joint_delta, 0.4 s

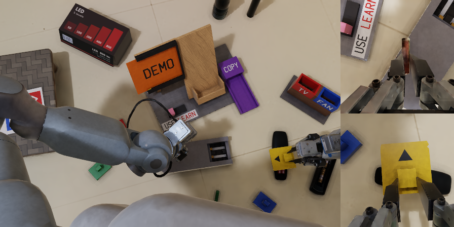R joints -32 30 -37 82 -4 11 -57, 316 -283 100, -13 38 -91, 94 34 1, 23. L joints 15 -51 80 -105 -89 21 -46, 291 44 86, 27 -21 -94, -61 -79 0, 9. Camera 101 41 1190, 24 5 -97, 20 -98 0

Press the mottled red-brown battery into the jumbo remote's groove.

R500500500500500500500477 L417346566640625608722491
